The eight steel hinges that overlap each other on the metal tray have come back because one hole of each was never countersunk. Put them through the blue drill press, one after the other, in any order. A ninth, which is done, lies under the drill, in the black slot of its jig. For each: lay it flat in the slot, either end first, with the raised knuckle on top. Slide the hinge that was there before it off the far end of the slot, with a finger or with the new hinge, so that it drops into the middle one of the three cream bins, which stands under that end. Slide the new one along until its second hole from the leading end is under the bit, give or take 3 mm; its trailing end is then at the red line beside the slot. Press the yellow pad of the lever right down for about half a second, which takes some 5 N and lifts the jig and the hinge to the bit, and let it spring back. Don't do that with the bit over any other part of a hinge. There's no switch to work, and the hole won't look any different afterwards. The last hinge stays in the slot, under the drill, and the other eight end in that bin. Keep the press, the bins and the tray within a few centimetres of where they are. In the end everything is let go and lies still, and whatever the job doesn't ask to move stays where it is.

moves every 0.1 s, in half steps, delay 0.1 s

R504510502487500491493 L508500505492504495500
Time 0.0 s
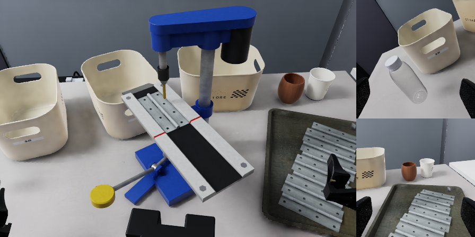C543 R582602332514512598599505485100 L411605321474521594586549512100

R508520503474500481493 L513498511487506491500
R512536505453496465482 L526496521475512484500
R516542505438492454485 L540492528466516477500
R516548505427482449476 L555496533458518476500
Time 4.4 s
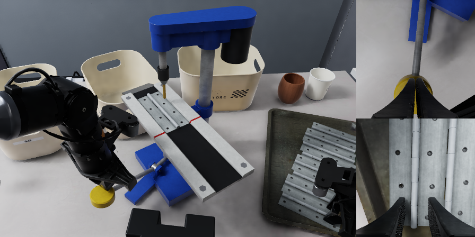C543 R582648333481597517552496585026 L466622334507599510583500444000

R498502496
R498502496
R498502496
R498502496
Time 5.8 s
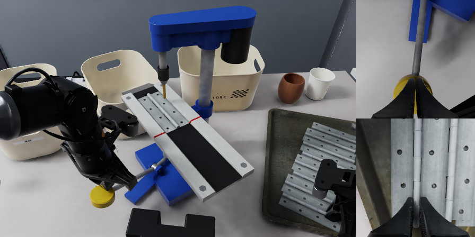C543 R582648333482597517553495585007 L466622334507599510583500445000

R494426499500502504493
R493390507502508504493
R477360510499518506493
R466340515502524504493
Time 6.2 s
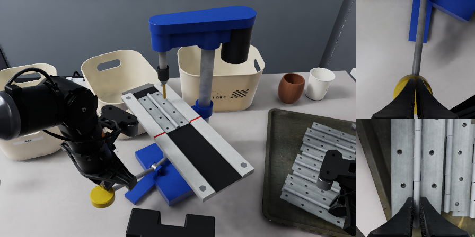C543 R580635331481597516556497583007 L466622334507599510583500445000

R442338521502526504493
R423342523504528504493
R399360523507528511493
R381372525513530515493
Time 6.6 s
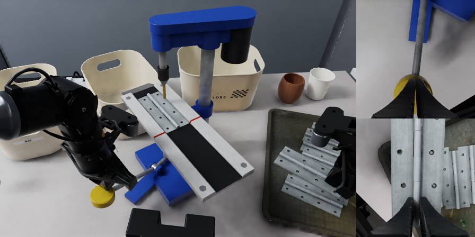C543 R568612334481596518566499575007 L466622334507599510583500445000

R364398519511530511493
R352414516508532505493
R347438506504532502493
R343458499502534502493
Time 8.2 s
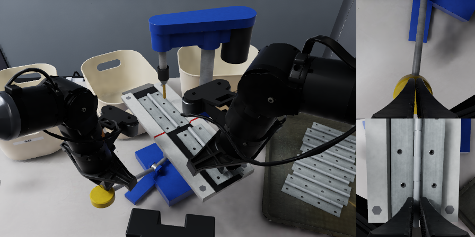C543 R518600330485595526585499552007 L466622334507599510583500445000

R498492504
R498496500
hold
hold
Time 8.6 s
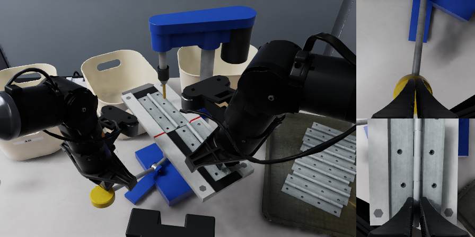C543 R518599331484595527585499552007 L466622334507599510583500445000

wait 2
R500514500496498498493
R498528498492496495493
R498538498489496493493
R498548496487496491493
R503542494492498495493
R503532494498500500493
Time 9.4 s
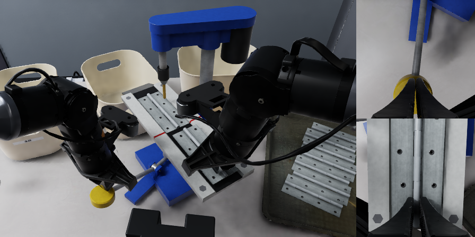C543 R517604331486596524584499554007 L466622334507599510583500445000

R503522494509500507514
R505518494517500512500
R507516495525500514496
R510514497527500515490
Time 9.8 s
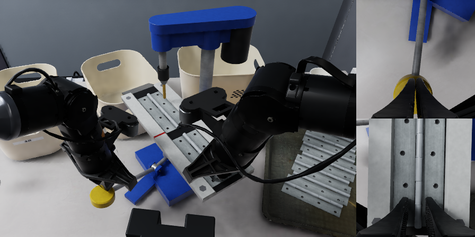C543 R517604331479592533584500554012 L466622334507599510583500445000

R510514497523502514500
R510514497519502512500
R510514497510502505500
R510512497
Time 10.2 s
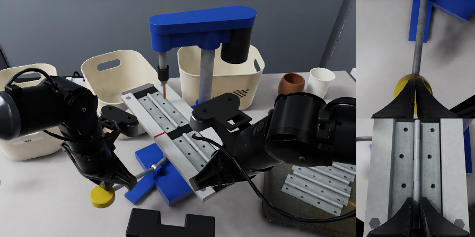C543 R517604331470584545584501554008 L466622334507599510583500445000

R509512495500500496491
R509512495498500496491
R508512501499500494493
R503512506497500494494
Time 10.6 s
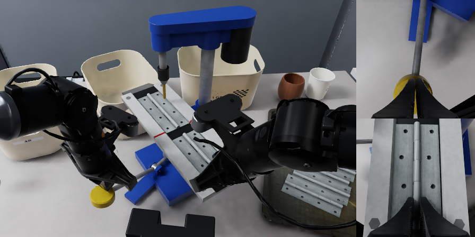C543 R517604331470584546584501554007 L466622334507599510583500445000

R494510520497500494494
R485510531497500494494
R476510542494500495494
R469510551494500495493
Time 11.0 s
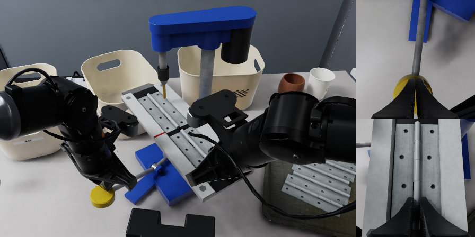C543 R515604335472584546584499554007 L466622334507599510583500445000

R462510559
R460510564
R457510568
R457510570
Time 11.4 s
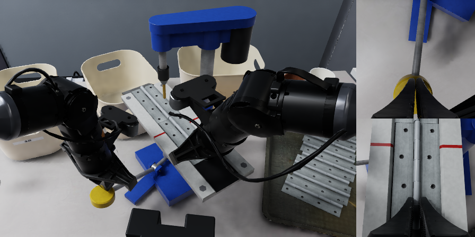C543 R508604346473585545584499554007 L466622334507599510583500445000

R457508568
R458508566
R462508559
R467506553
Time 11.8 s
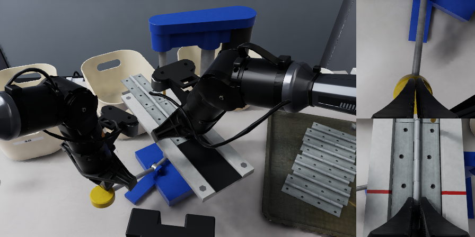C543 R500604358472585545584499554007 L466622334507599510583500445000

R478506538
R485504527
R495506512
R500506504
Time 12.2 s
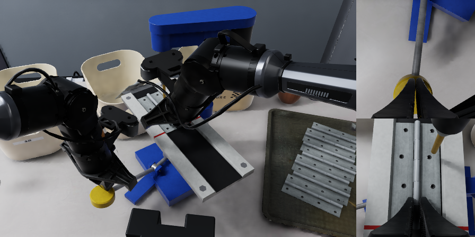C543 R496604363472585545584499554007 L466622334507599510583500445000

R502508500
R502508498
R502508498
R502508498
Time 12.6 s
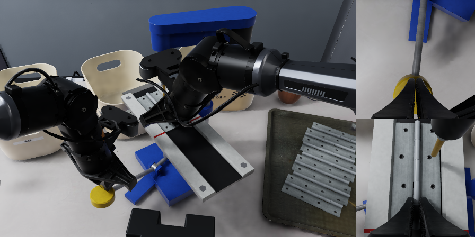C543 R496604363473585544584499554007 L466622334507599510583500445000

R504506498
R502506498
R502506498
R502504498
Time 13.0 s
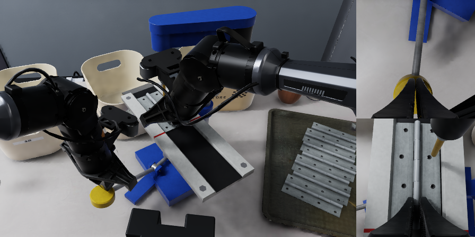C543 R496604363472586544584499554007 L466622334507599510583500445000

R502504498
R502506498
R502504498
R502504498
R502504500
R502504500
R502504498
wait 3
R504504496
R507502491
R507502491
R505504492
R505504492
R505502492
R505504492
R505504492
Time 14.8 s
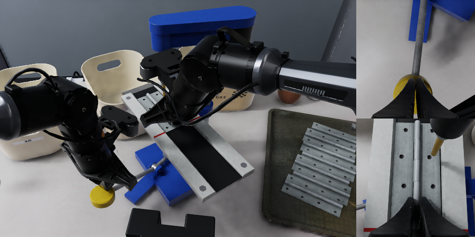C543 R496604363472586544584499554007 L466622334507599510583500445000

R505502494
R502502496
hold
hold
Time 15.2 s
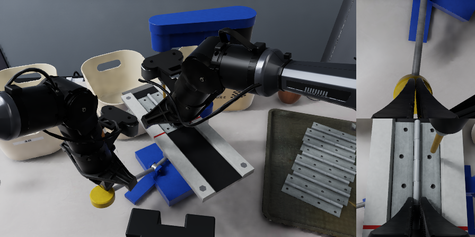C543 R497604363473586544584499554007 L466622334507599510583500445000

hold
R500496498500500500519
R500492498500500500519
R507486491500500500512
R512480483
R530470459
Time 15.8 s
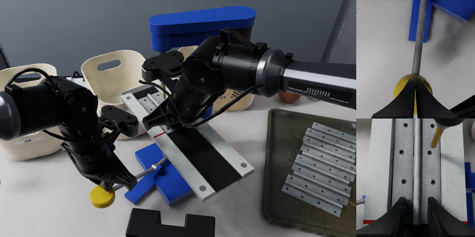C543 R499604361474587542584499554024 L466622334507599510583500445000

R546458438
R579456431502492502500
R603460433500486498500
R625476452499480494500
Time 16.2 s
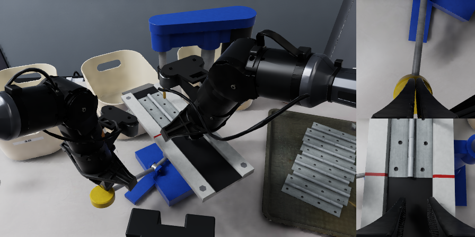C543 R515600347475589539582498557024 L466622334507599510583500445000

R636488469497478494500
R638504485495478491500
R637514493497476492500
R635526501497476492500
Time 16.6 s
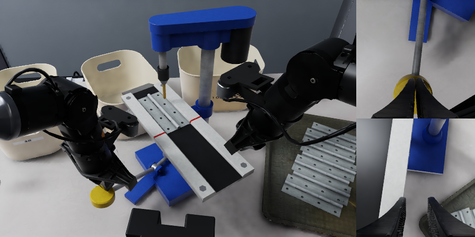C543 R537602343477592531576497565024 L466622334507599510583500445000

R632534504499474492500
R628544508499474492500
R626554508499474492500
R622568510499474492500
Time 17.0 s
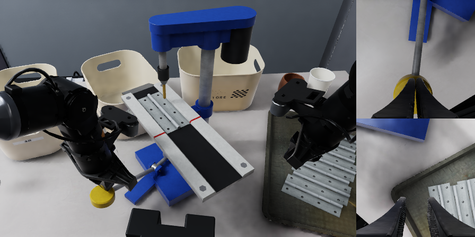C543 R559610342478595524568497574024 L466622334507599510583500445000

R618580509499476490500
R610594508499476490500
R603604512501478488500
R585606514503484488500
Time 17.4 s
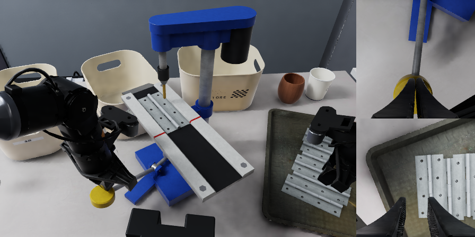C543 R578629339479597514556501583024 L466622334507599510583500445000

R567602514507488491500
R547586516509494493500
R533570517509498495500
R522550518509502495500
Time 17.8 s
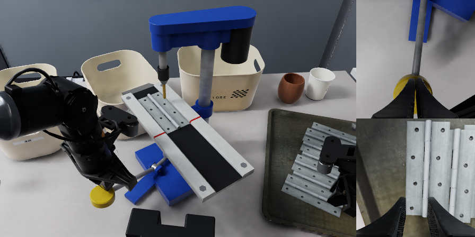C543 R584643339480597513552499586024 L466622334507599510583500445000

R516536518506502497500
R514522517506502497500
R515516515506502497500
R513512513504502496500
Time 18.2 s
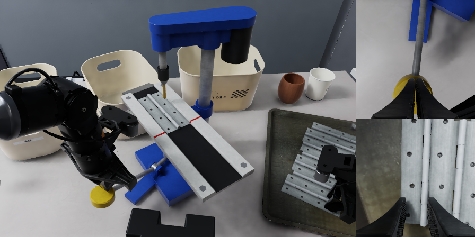C543 R584647340479597515551498586024 L466622334507599510583500445000

R513514511502504496500
R513514509502504496500
R513512509503504494500
R513512507503502494500
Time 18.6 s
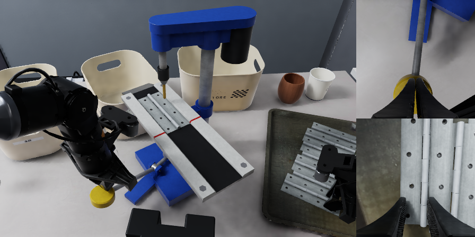C543 R584647340479596516552497586024 L466622334507599510583500445000

R513514507
R513514507
R513512507
R513512507
R515512507
R515512507
R513512507
R513512507
R513512507
R513512507500504496500
R513502507
R513492509
R513496509
R513498511
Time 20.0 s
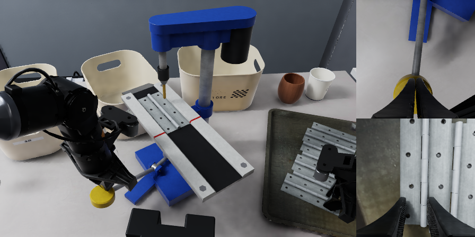C543 R584647340479597515553498585024 L466622334507599510583500445000

R513504511503500494500
R513508511503500494500
R513512511503500494500
R513516511
R513514509
R513514509
R513514509
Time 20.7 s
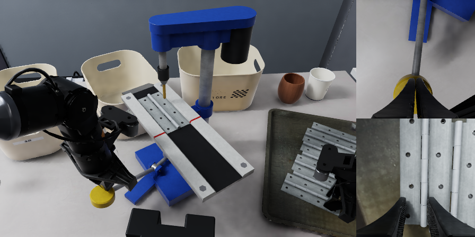C543 R584647341479597516553498585024 L466622334507599510583500445000

R513514509
R513514509
R513514509
R513514509
R513514509
R513514509
R513514509
R513514509
R513514509
R513514509
R508498505
R502482500
R508474503502500496506
R513466507502500496506
R515474511
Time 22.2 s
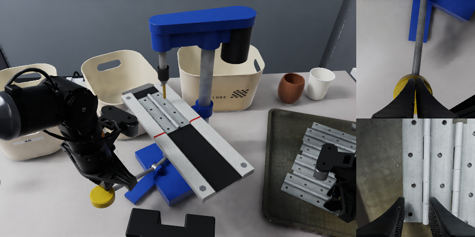C543 R583645339479597514553499585029 L466622334507599510583500445000

R516480518504500496500
R516486518507502495500
R516488518507502495500
R516490518507502495500
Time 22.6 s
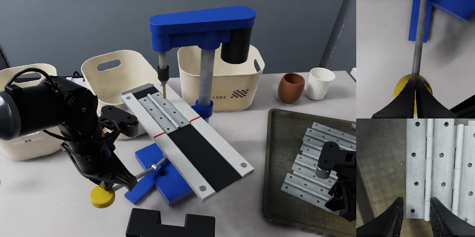C543 R583643339479597514553499585029 L466622334507599510583500445000

R514490517507500495500
R513492515504500496500
R511494511
R505498507
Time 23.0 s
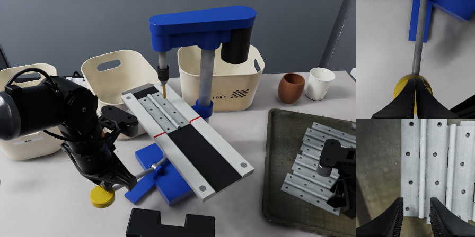C543 R585642341481597516553496585029 L466622334507599510583500445000

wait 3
R502510504
R503520506
R503528506
R501532506
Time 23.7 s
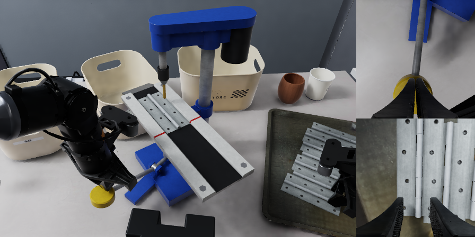C543 R586644342482597515552496585029 L466622334507599510583500445000

R500528502
R496524498
R493518493
R493516491
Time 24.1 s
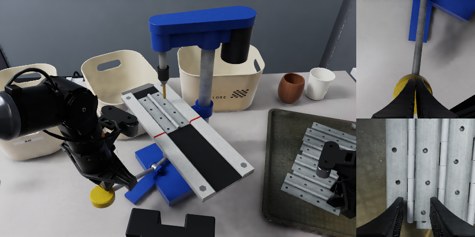C543 R587647343482597517552494585029 L466622334507599510583500445000

R493512491
R493510491
R493508491
R493508491
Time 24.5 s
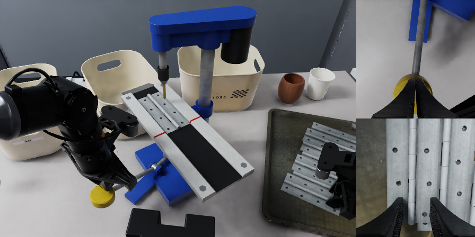C543 R586648343482597516552495585029 L466622334507599510583500445000

R495508493
R496504496
R496504496
R496504496
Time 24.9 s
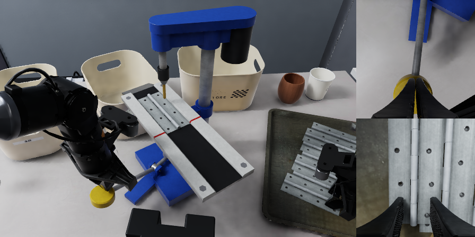C543 R586648343481597517552495585029 L466622334507599510583500445000

R498504496
R498504496
R498504496
R498504496
R498504496
R498504496
R498502496
R498502496
R498504496
R498504496
R498502496
R497502494500498500491 L498510498
R495502491500498500491 L495520493
R495502491498500500485 L489538489
R495502489498498502489 L489548489
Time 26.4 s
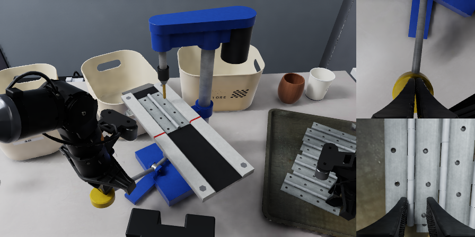C543 R586648343482597518552494585017 L465625332506599508583500445000

R497500492498500502483 L491556489
R497500492498500500487 L489568487
R497484494498498502494 L491568491
R497470494498496502494 L493564493
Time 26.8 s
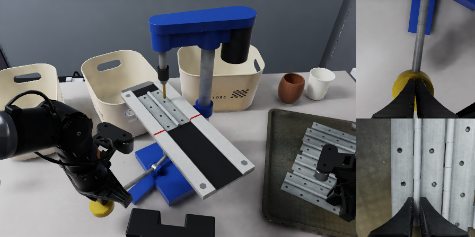C543 R586648342482597518552494585007 L463632330508599511584500445000

R492434495498502502493 L496552496
R494398501502506500493 L498538498
R485366511504514500493 L498530500
R473348513504518500493 L498528500
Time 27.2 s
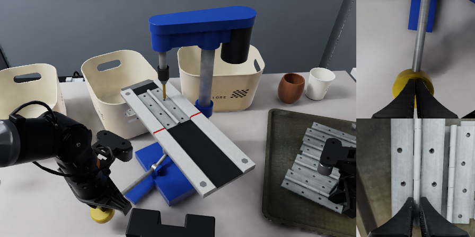C543 R584637340480597515555498584007 L463635330508599511584500445000

R449348511502522500493 L498530500
R433352508502522500493 L498532498
R413366506502524500493 L500510502
R399378504504524500493 L502490504
